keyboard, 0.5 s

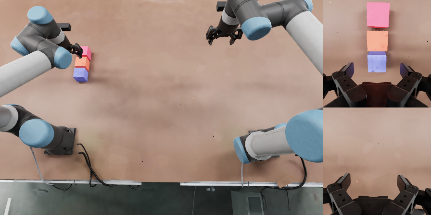R 257 773 564, 0 100 0, 100 0 0, 85. L -475 896 576, -1 100 0, 100 1 0, 85. Camera 1060, -1 95 32, 100 1 0

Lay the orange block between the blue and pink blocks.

esc
